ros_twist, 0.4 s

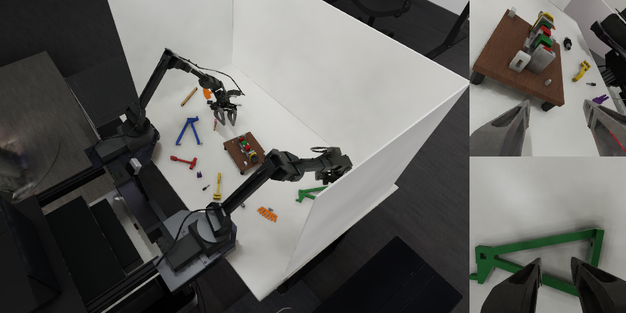R 515 -390 72, 10 16 -98, 78 -63 -2, 29. L 371 121 94, -34 -89 -32, -82 11 56, 55. Camera -222 -696 1231, 36 46 -81, 79 -61 0

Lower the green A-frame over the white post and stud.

right_twist: {linear: {x: 0.025, y: -0.068, z: -0.015}, angular: {x: 0.03, y: -0.11, z: -0.12}}
right_gripper: {position: 0.029}
left_twist: {linear: {x: 0.000, y: 0.000, z: 0.000}, angular: {x: 0.00, y: 0.00, z: 0.00}}
left_gripper: {position: 0.055}
